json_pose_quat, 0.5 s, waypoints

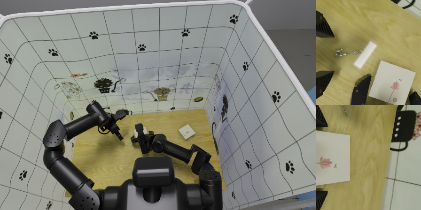R 478 77 10, 61 16 -77, 27 -96 1, 107. L 455 232 72, 6 -8 -99, -82 -58 0, 64. Camera -106 -13 1285, 55 -3 -84, -4 -100 0
{"right": {"position": [0.478, 0.077, 0.010], "rotation": [0.040, -0.933, -0.129, -0.334], "gripper": 0.107}, "left": {"position": [0.455, 0.232, 0.072], "rotation": [0.024, 0.887, -0.459, 0.046], "gripper": 0.064}}

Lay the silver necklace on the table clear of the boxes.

{"right": {"position": [0.464, 0.075, 0.030], "rotation": [0.048, -0.932, -0.128, -0.335], "gripper": 0.108}, "left": {"position": [0.454, 0.232, 0.072], "rotation": [0.021, 0.890, -0.453, 0.044], "gripper": 0.065}}
